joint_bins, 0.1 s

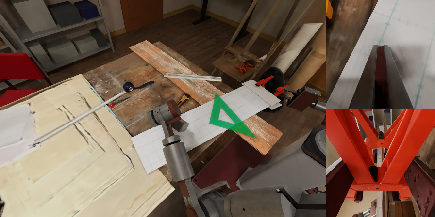R joints 65 -91 -54 -64 129 75 -44, 249 -443 6, 95 30 4, 1 9 -100, 45. L joints -105 -81 111 -94 -48 82 55, 515 231 31, 11 -63 -77, -98 -18 0, 0. Camera 222 595 725, 46 -39 -79, -64 -76 0

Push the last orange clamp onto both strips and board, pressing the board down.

128 127 128 127 128 127 127 0 128 128 128 128 128 128 128 0
